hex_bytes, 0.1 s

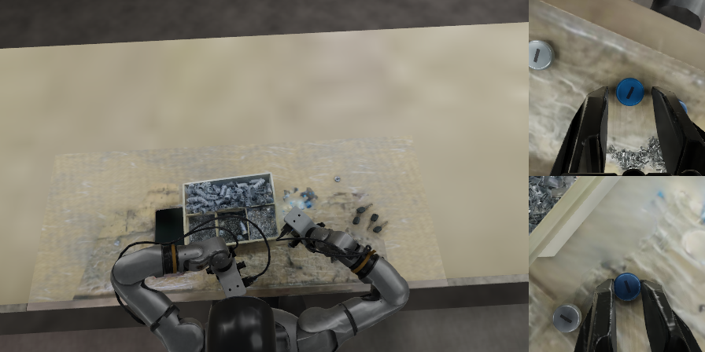R 81 939 187, -37 87 33, 67 1 74, 16. L -96 938 55, 15 94 -31, -90 -1 -44, 26. Camera 951, -1 94 35, 100 1 0

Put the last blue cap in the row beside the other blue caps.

81E7F57C080D7F1803E0F81D7FF7B7800800800B22
